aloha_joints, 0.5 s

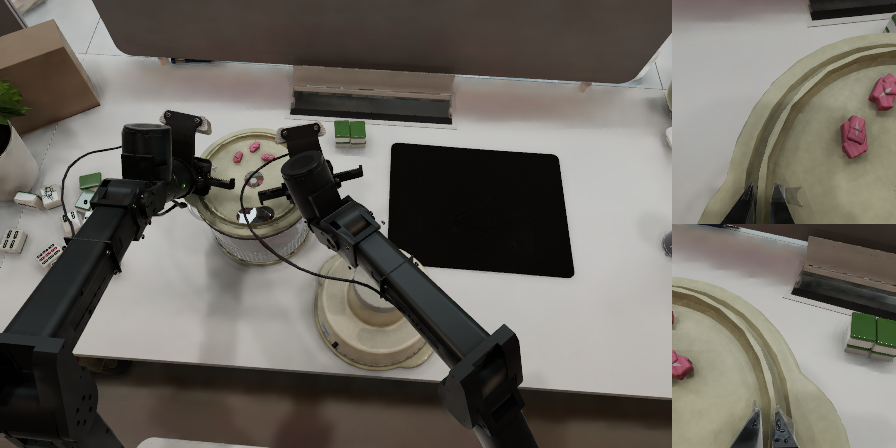R joints 43 140 131 -26 19 12, 529 105 172, 79 29 -54, 35 -94 2, 7. L joints -1 104 85 -24 6 5, 512 279 172, 69 -14 -71, -16 -99 3, 7. Camera 62 18 901, 44 3 -90, 8 -100 1
[-0.016, 1.821, 1.476, -0.419, 0.113, 0.090, 0.08, 0.746, 2.437, 2.286, -0.446, 0.336, 0.201, 0.08]

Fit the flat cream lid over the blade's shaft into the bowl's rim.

[-0.015, 1.830, 1.432, -0.366, 0.109, 0.094, 0.00, 0.751, 2.438, 2.234, -0.397, 0.342, 0.203, 0.00]
